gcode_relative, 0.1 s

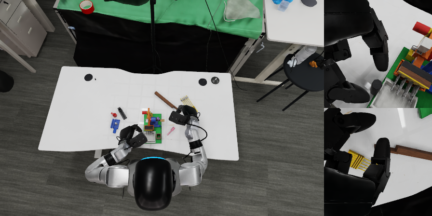R 320 -127 92, -5 47 -88, 100 5 -3, 24, tips 4 70 133, 2 102 128, -42 45 65. L 220 94 65, 0 -47 -88, -100 -3 1, 38, tips 13 -61 128, 11 -107 133, -36 -43 61. Camera -3 -33 1091, 36 0 -93, -2 -100 0

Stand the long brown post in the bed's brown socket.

T1 G91 G1 X10.5 Y-2.6 Z-0.6 A-0.3 B-0.2 C-5.7 S20.6
T2 G91 G1 X0.0 Y0.0 Z0.0 A0.0 B0.0 C0.0 S44.4
